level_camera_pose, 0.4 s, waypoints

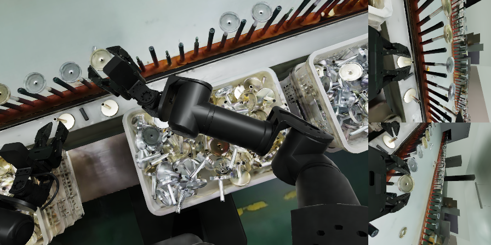R -254 619 263, -71 33 62, 66 0 75, 64. L -449 755 82, -12 58 81, 99 0 15, 28. Camera 827, -1 99 12, 100 1 0
R436655316429533562566500575064 L388689271488558581599500515028

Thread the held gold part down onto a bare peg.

R436657316429533563566500575050 L387690272489558581599500514028
